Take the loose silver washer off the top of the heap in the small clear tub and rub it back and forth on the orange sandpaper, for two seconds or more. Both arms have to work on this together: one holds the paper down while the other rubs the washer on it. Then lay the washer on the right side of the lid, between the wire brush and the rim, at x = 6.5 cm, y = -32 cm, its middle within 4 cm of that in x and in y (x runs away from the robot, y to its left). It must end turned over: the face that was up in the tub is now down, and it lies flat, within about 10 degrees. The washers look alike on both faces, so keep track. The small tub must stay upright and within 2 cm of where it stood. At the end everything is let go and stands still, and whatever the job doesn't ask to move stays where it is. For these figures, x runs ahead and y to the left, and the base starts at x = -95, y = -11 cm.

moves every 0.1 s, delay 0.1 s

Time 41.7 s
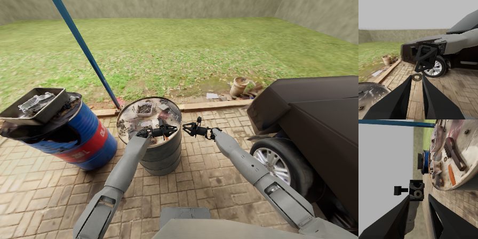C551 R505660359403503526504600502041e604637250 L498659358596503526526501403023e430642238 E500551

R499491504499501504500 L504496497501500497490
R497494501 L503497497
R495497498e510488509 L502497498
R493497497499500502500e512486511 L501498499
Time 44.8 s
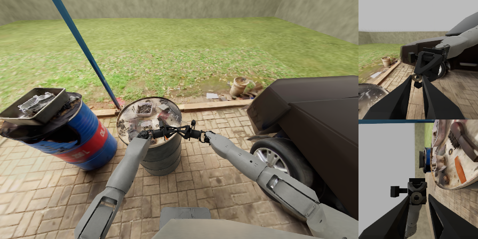C551 R497660357404499527499600500041e609632256 L499660357597501526526501403023e431642237 E500551

R500494501500500500474 L500496500
R500495501500500500474 L500496500
R500495501500500499486 L500495500
R500495501500500499492 L500496500
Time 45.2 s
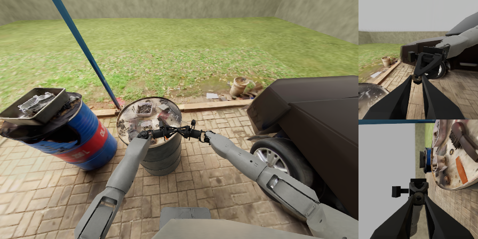C551 R497660357404498527498600500024e609632256 L498660357597501526526500403023e431642237 E500551

R500496501500500499492 L500496500
R500496501500500499492 L500496500
R500496501 L500496500
R500497501 L500496500
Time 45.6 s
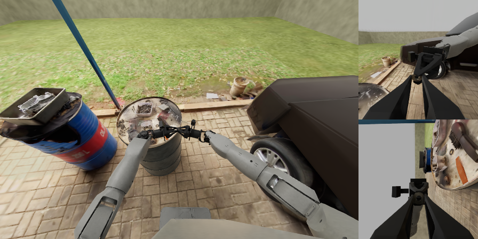C551 R497660357404499527499600500024e609632256 L498660357596501526526500404023e431642237 E500551

R500497501 L501496500
R500496500 L500496500
R500496500 L500496500
R500497500 L501496500
R500497500 L500496500
R500496500 L500496500
R500496500 L500496500
R500496500 L500496500
R500496500 L500496500
R500496500 L500496500
R500496500 L501496500
R501497500 L500496500500500500514
R500497500 L500496500500500500514
R500496500 L500496500500500500512
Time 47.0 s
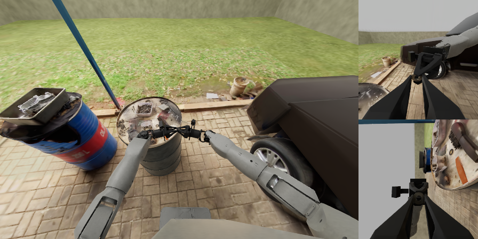C551 R497660358404500527500600500024e609632257 L499660357596501526526501404034e431642237 E500551

R500495499 L500497500
R500495499 L500497500
R500495499 L499497501
R500496500 L500497500
R500496500 L500496500
R500495499 L500496500
R500495499 L500496500
R500496500 L499496500
R504497502 L493496498
R508497504501499500490 L486496497
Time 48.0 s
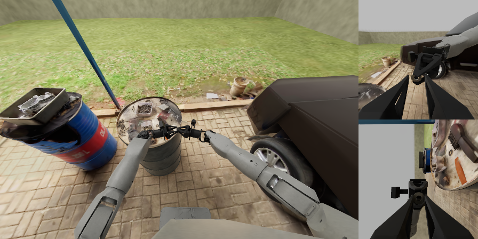C551 R497660357404499527499600500024e609631258 L499660357597501526526501403036e430642236 E500551

R505500513505497494490 L479497492
R501505522508495489490e497480529 L474498489499499501500
R494502528511494486490e491476537 L473499482498497504500
R492498532513493486490 L475500475498495506500
